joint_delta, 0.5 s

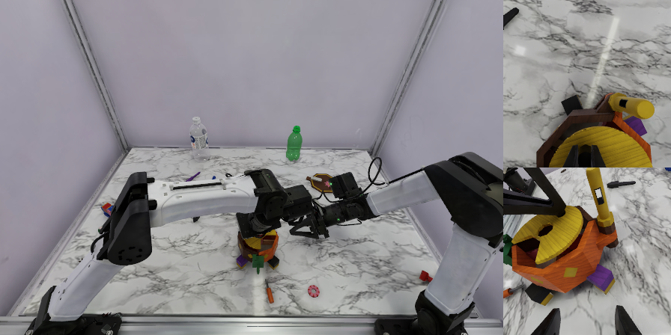R joints 24 102 42 6 -58 -29, 260 -129 70, -6 90 -43, 94 -9 -32, 39. L joints -69 135 124 -78 -29 -89, 242 -8 102, 47 16 -87, 34 -94 1, 12. Camera -174 1 659, 77 -1 -64, 0 -100 1

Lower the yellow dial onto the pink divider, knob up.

L501495479509500502488
